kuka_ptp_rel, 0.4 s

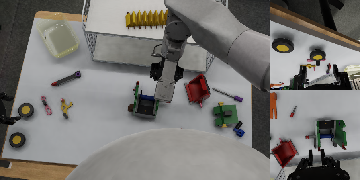R joints 78 4 -111 -49 4 -43 69, 419 -15 152, -25 3 -97, 5 100 2, 19. L joints -68 74 127 -72 130 14 32, 311 433 77, 26 -42 -87, 86 52 0, 61. Camera 96 34 1021, 32 4 -95, 11 -99 0

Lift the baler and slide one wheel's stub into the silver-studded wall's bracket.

R: PTP_REL {A1 -1.41, A2 -1.48, A3 -1.02, A4 2.43, A5 -0.96, A6 -0.56, A7 -1.77}
R: GRIP(18.4)
L: PTP_REL {A1 0.41, A2 0.06, A3 -0.53, A4 0.14, A5 0.10, A6 0.02, A7 0.11}
L: GRIP(61.7)
